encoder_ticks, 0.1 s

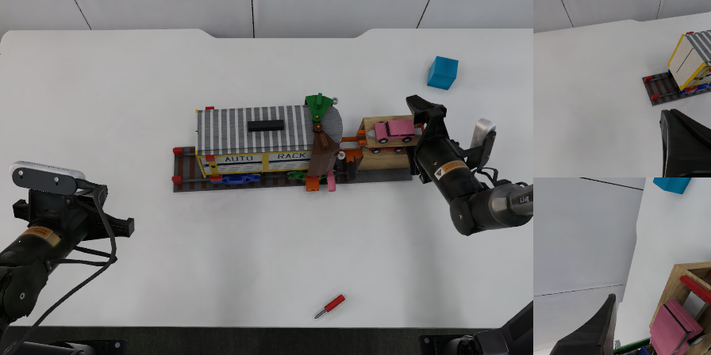R joints -2 108 -27 -14 -57 86, 407 -271 138, 91 20 -37, -34 -17 -93, 98. L joints -9 46 -21 -7 18 8, 244 259 233, 75 -15 -65, -19 -98 1, 0. Camera 11 5 845, 38 0 -92, -2 -100 -1
2027,3280,1742,1885,1405,3025,98,1944,2575,1815,1964,2257,2143,0

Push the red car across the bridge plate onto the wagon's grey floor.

2048,3285,1749,1908,1387,3055,98,1944,2575,1815,1964,2257,2143,0
